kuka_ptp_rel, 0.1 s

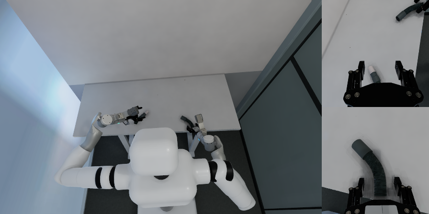R joints -23 34 -4 -123 34 40 -8, 388 -233 22, 74 19 -65, 25 -97 0, 59. L joints -19 61 22 -119 -24 24 -44, 419 113 191, 43 -75 -50, -89 -29 -34, 58. Camera -140 11 1200, 51 -2 -86, -5 -100 -1

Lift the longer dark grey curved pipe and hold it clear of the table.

R: PTP_REL {A1 0.14, A2 -0.05, A3 -0.07, A4 0.23, A5 -0.11, A6 -0.06, A7 0.09}
R: GRIP(18.4)
L: GRIP(57.8)
